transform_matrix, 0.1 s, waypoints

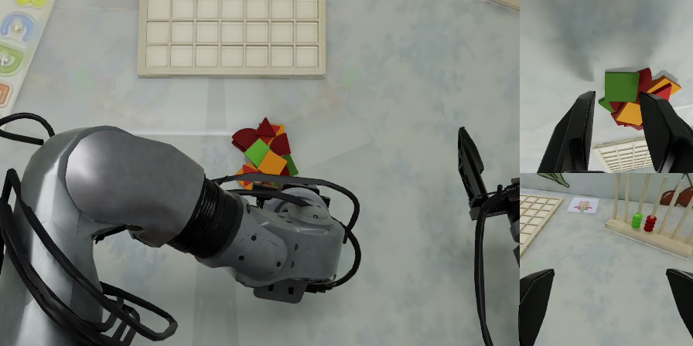R 275 -232 110, 93 19 -32, 20 -98 -1, 82. L 215 -16 25, 34 10 -94, 13 98 15, 32. Camera 151 5 686, 13 1 -99, 3 -100 0
right matrix: 0.311 0.195 0.930 0.275 0.053 -0.981 0.188 -0.232 0.949 -0.009 -0.316 0.110; gripper: 0.082
left matrix: -0.932 0.128 0.340 0.215 0.170 0.980 0.098 -0.016 -0.321 0.150 -0.935 0.025; gripper: 0.032

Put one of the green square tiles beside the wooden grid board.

right matrix: 0.312 0.197 0.930 0.274 0.055 -0.980 0.189 -0.233 0.949 -0.008 -0.317 0.109
left matrix: -0.933 0.126 0.337 0.216 0.171 0.980 0.105 -0.014 -0.317 0.155 -0.936 0.018; gripper: 0.030
